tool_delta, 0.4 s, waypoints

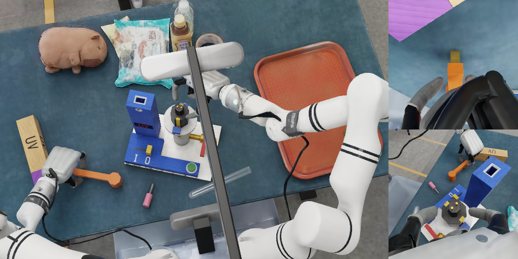R -29 1153 451, -60 70 -39, -55 0 84, 48, tips 0 89 132, -12 131 153, -14 79 83, -30 81 74, -49 81 77. L -328 1374 329, 46 88 -8, 19 0 98, 28, tips 4 92 122, 27 119 145, 27 71 84, 38 79 72, 51 86 60. Camera 1417, 0 95 32, 100 0 0

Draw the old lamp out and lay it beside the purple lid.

R500500512500499500474t501504495i500492499 L500500500500500500507t500500500i500499500
